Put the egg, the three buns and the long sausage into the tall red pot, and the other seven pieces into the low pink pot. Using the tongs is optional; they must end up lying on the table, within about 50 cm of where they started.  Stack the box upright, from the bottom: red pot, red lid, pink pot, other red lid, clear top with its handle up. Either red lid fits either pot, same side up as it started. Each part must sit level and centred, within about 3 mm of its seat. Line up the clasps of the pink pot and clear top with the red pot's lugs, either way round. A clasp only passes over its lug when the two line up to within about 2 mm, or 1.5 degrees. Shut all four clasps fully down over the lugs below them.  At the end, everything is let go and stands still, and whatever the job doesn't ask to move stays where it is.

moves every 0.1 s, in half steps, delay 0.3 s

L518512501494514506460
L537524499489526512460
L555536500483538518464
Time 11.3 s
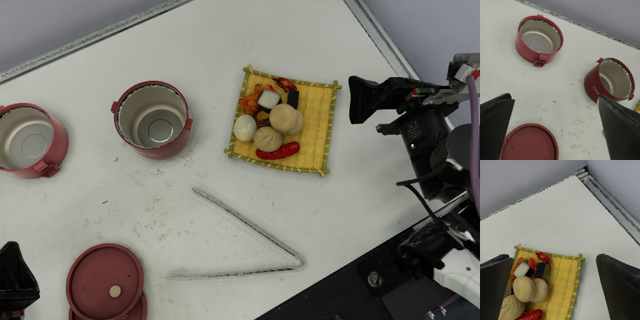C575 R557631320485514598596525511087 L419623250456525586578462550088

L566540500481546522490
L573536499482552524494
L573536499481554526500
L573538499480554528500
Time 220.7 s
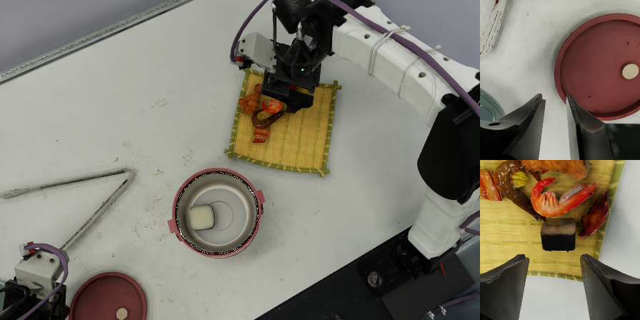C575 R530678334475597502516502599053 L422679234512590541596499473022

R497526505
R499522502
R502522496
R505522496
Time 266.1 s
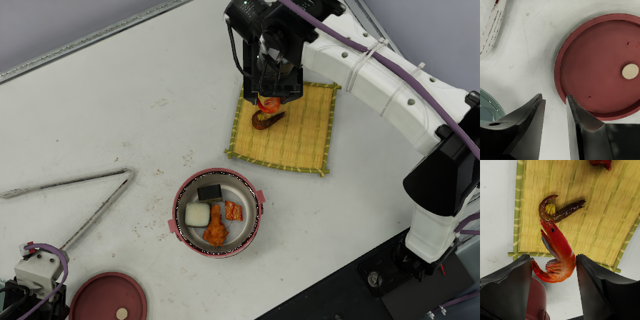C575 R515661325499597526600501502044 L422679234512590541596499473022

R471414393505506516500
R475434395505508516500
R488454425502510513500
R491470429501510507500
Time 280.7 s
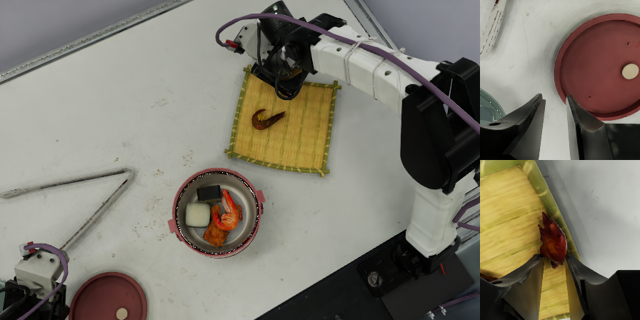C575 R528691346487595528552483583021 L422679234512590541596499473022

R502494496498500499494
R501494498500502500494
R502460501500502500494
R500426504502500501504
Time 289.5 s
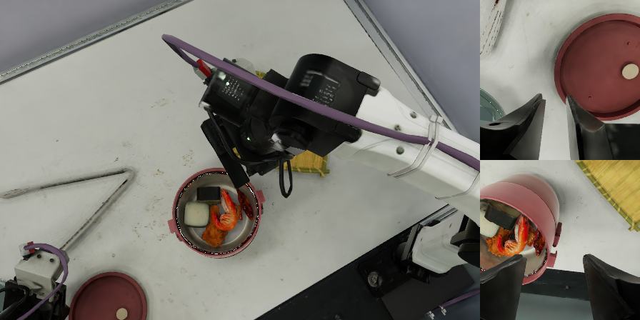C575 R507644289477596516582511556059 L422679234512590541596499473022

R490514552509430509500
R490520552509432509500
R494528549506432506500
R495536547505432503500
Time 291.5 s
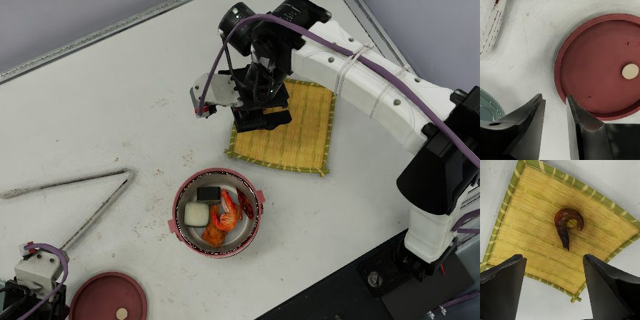C575 R513669320477597491468502595059 L422679234512590541596499473022

R494496515498476508500
R494496515499476506500
R493494512498480508500
R493490508496486507500
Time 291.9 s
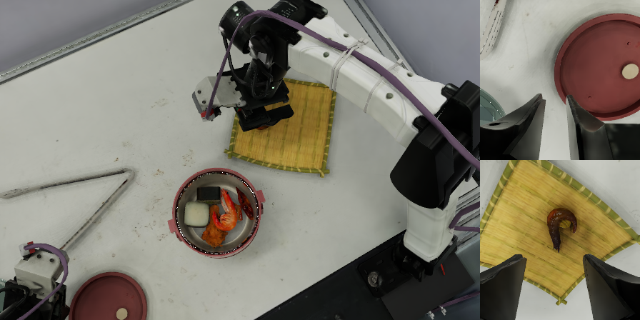C575 R514671323479597489458501591059 L422679234512590541596499473022

R493486505496490507500
R494486503496494507500
R493486501496496507500
R493486501496496507500
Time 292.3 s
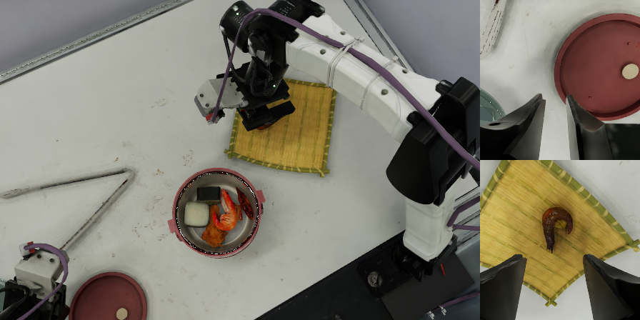C575 R514672324480597488451501587059 L422679234512590541596499473022

R493488501496498507500
R496492500
hold
hold
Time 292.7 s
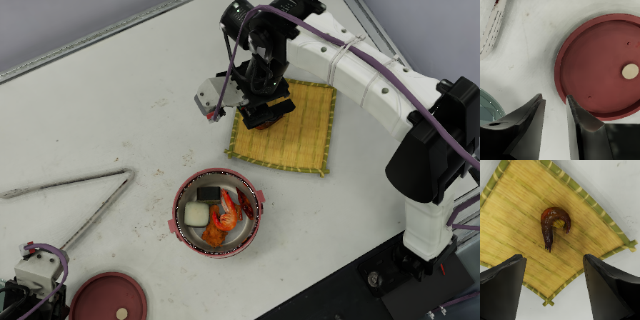C575 R514671325478597487450500586059 L422679234512590541596499473022

hold
hold
hold
R502524501
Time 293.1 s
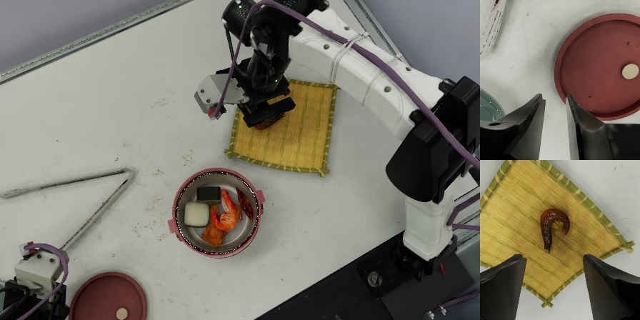C575 R513670325476596485449501586059 L422679234512590541596499473022

R504548502
R505574503501498498500
R506588506
R500582512
R497578514505498503500
R495572513505498503500
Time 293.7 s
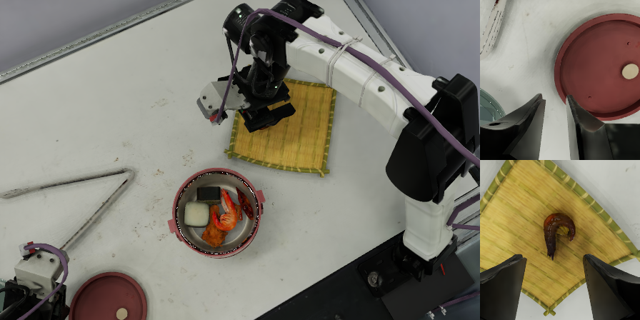C575 R514676323478596483449503586059 L422679234512590541596499473022

R495568513505498503500
R497548510505500503500
R498530508
R499516506
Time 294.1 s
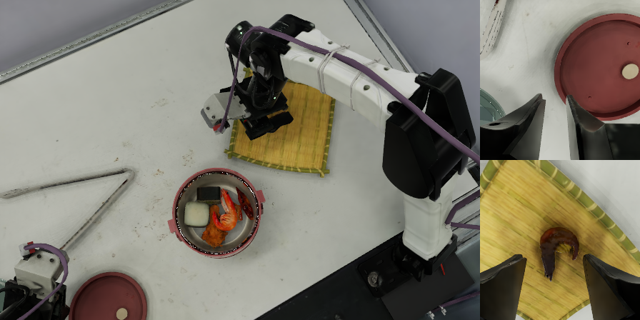C575 R515687324478596483448503586059 L422679234512590541596499473022

R500510504
R504510502
R504508500
R504504500
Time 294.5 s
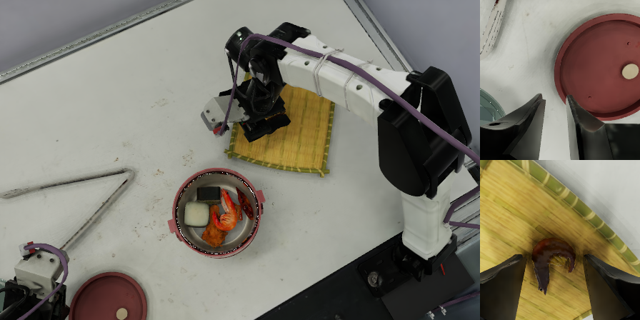C575 R514691325477596484448501585059 L422679234512590541596499473022

R504502500
R504502500501500498494
R504502500501500498494
R505502498501500498488
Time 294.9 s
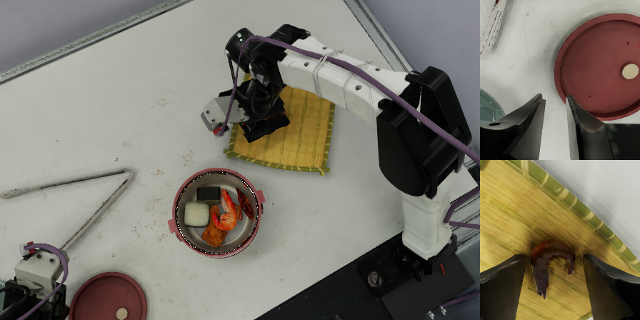C575 R514692325476596485448501585059 L422679234512590541596499473022

R507502495499500497488
R508502493499500497488
R509502491496500495488
R511502488496500495488
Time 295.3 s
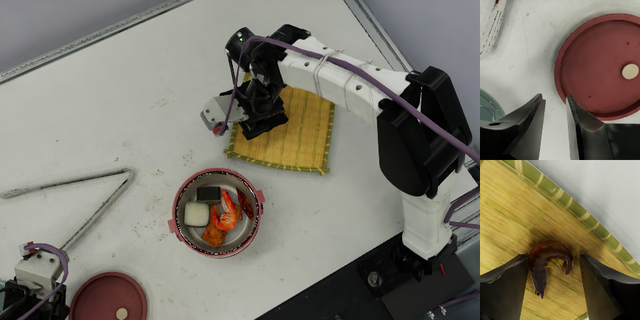C575 R513692326475596486448499586049 L422679234512590541596499473022

R511502488496500495494
R510502490496500495494
R511468488496500495494
R511436488496500495504
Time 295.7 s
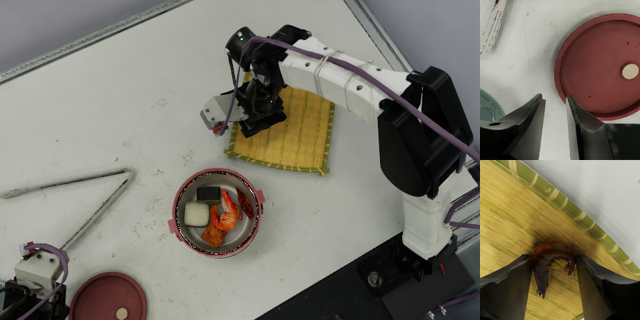C575 R513692327475596487448498585044 L422679234512590541596499473022

R509390484496502498500
R502346483501504503500
R490316476509508512500
R490346476511508513500
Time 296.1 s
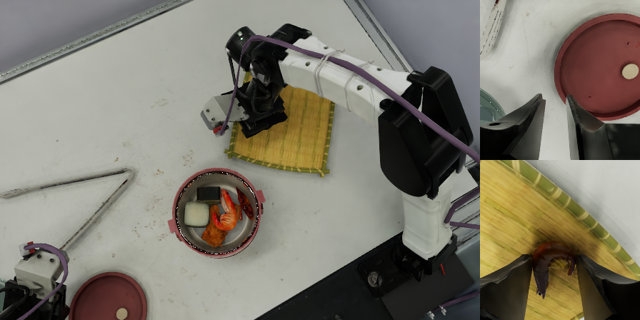C575 R514691326476596485448500585044 L422679234512590541596499473022

R489346462511512517500
R483348452510512519500
R475336450513516523500
R478362461512512520500
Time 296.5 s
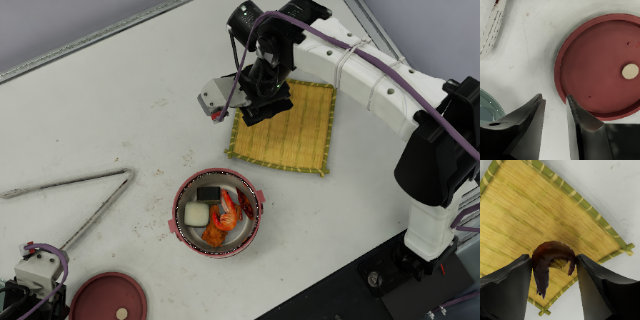C575 R513672325473596490451495587044 L422679234512590541596499473022

R477356451511516522500
R477356442509520521500
R466380425502528517500
R462400411499532515500
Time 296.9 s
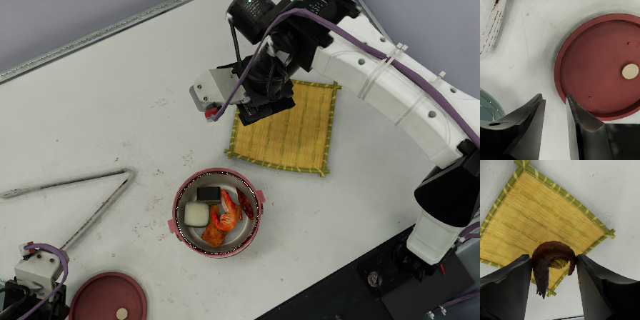C575 R510655320465594496456487589044 L422679234512590541596499473022

R468424405494536511500
R481444435494530506500
R478454440494534506500
R474458438494536506500
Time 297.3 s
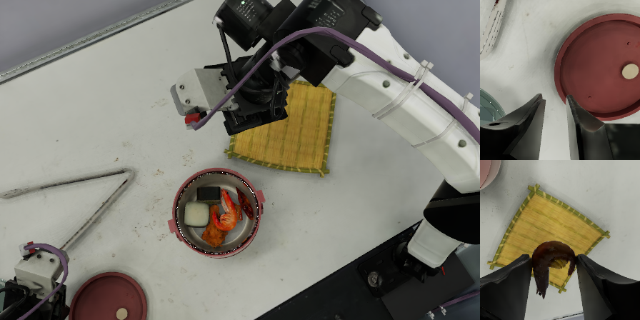C575 R504642310460591500464485592044 L422679234512590541596499473022

R466462425491538504500
R469462435494530506500
R467464434495532504500
R468472437495538502500
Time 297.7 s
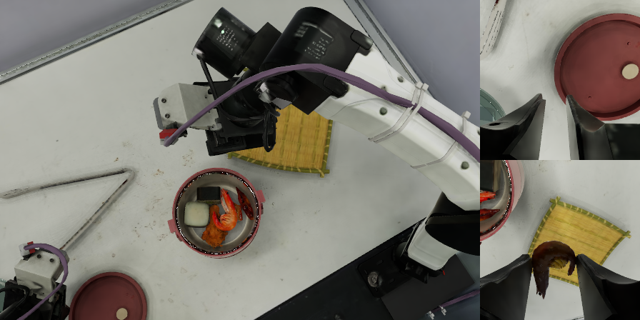C575 R501641299461592500477490597044 L422679234512590541596499473022

R462476427494540499500
R465482440494532499500
R466498441493534496500
R471508448495534493500
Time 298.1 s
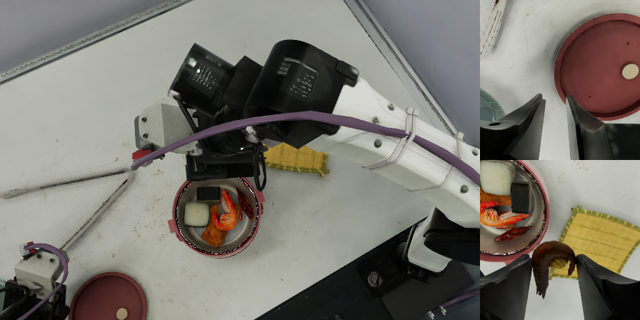C575 R496638288462592501489494599044 L422679234512590541596499473022

R471512448498534492500
R470508450498530495500
R477500463501524498500
R482496474502522501500
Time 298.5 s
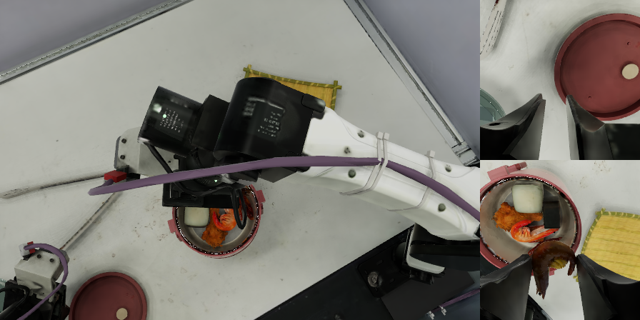C575 R492640278467594501501499600044 L422679234512590541596499473022

R483492482504520502500
R482492483504516502500
R480494482504514502500
R484496484504512502500
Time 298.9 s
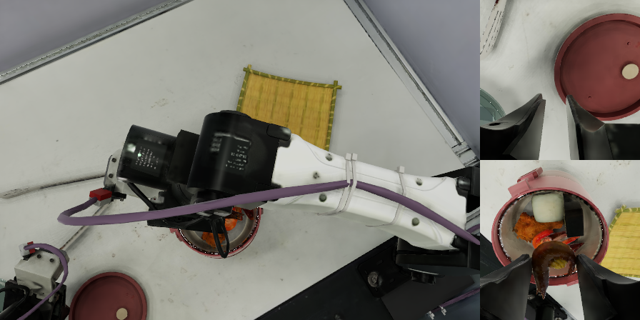C575 R489644272472596502510501599044 L422679234512590541596499473022

R485494485504510502500
R485492485504510502500
R484494487504508502500
R487490491505508503500
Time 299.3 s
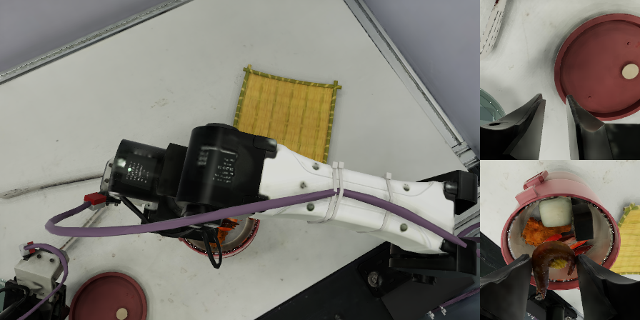C575 R488646269473596503515501599044 L422679234512590541596499473022

R489486496504506505500
R489482499506504506500
R491482500506504506500
R491482500506504506500
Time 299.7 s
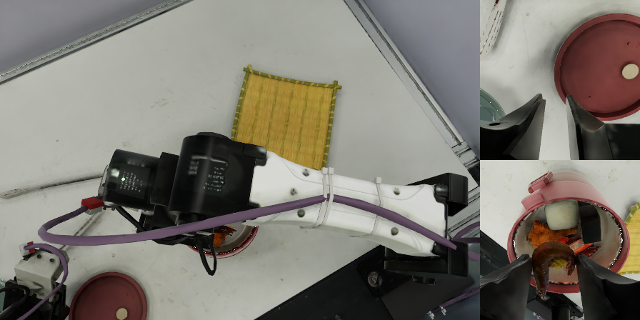C575 R487647268475597503518501598044 L422679234512590541596499473022

R491482500504502505500
R492484498504502505500
R496492500
R500500500
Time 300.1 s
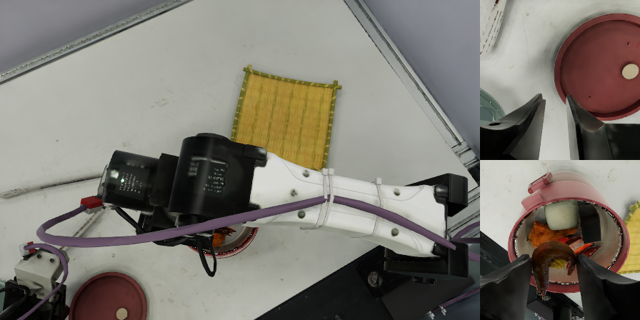C575 R486647268475597504519501598044 L422679234512590541596499473022

hold
hold
hold
hold
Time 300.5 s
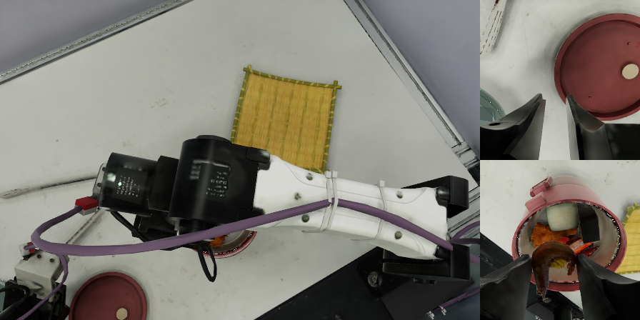C575 R486645267473596506519499598044 L422679234512590541596499473022

R503524499499500497500
R504546500498500492500
R504564500499500490500
R502562501
R495552502499500502500
R492542502501500507500
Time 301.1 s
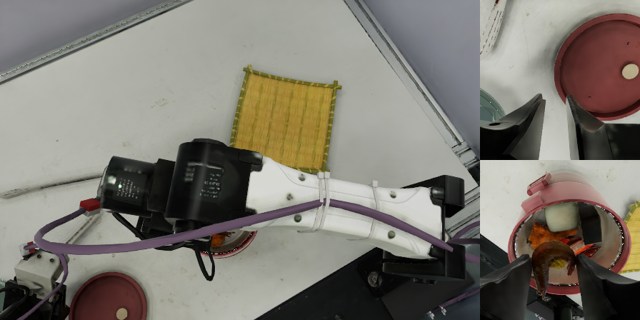C575 R487649267477597505520499598044 L422679234512590541596499473022

R486512504500500512500
R486496504502500513500
R491490504500500512514
R496490503500500509509
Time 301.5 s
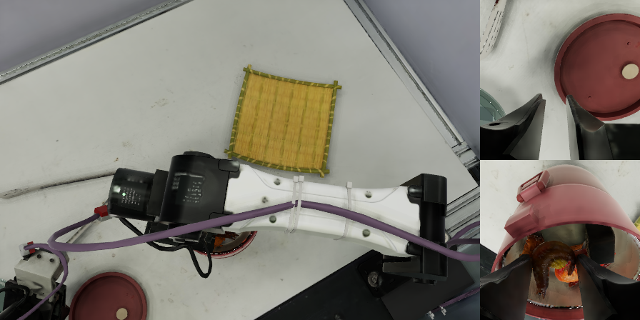C575 R488660267484599504519499598044 L422679234512590541596499473022

R501490503501500507507
R502488501501500507500
R502486501501500507500
R501484503501500507500
